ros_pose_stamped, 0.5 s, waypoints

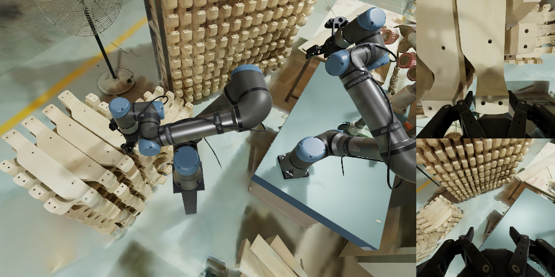R 373 -350 441, 49 1 -87, 0 -100 -1, 88. L 126 519 154, 1 0 -100, 76 -64 0, 82. Camera -395 294 1096, 49 -11 -86, -12 -99 5
right_pose: {position: {x: 0.3732, y: -0.3500, z: 0.4414}, orientation: {x: -0.967, y: 0.001, z: -0.254, w: 0.006}}
right_gripper: {position: 0.0876}
left_pose: {position: {x: 0.1262, y: 0.5187, z: 0.1540}, orientation: {x: 0.907, y: 0.421, z: 0.002, w: 0.002}}
left_gripper: {position: 0.0822}

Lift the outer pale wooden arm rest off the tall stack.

left_pose: {position: {x: 0.1267, y: 0.5193, z: 0.1481}, orientation: {x: 0.907, y: 0.421, z: 0.003, w: 0.002}}
left_gripper: {position: 0.0826}
